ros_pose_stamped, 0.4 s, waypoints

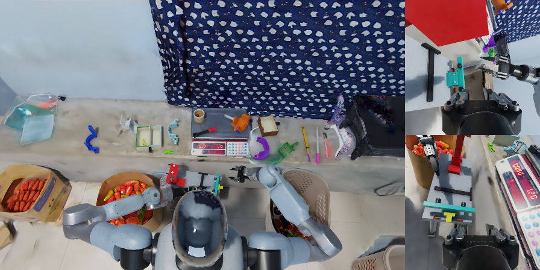R 461 -151 15, 32 55 -77, 95 -13 30, 41. L 365 0 28, 30 -90 -31, -16 -37 91, 33. Camera -88 -12 1334, 52 2 -85, 4 -100 0
right_pose: {position: {x: 0.4606, y: -0.1509, z: 0.0153}, orientation: {x: -0.678, y: -0.654, z: -0.323, w: 0.092}}
right_gripper: {position: 0.0414}
left_pose: {position: {x: 0.3646, y: -0.0005, z: 0.0279}, orientation: {x: 0.810, y: 0.022, z: 0.173, w: 0.560}}
left_gripper: {position: 0.0329}

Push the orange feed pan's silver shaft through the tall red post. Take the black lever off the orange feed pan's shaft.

right_pose: {position: {x: 0.5179, y: -0.1609, z: 0.0703}, orientation: {x: -0.628, y: -0.673, z: -0.389, w: -0.035}}
right_gripper: {position: 0.0421}
left_pose: {position: {x: 0.4135, y: 0.0095, z: 0.0859}, orientation: {x: 0.849, y: -0.092, z: 0.185, w: 0.486}}
left_gripper: {position: 0.0332}
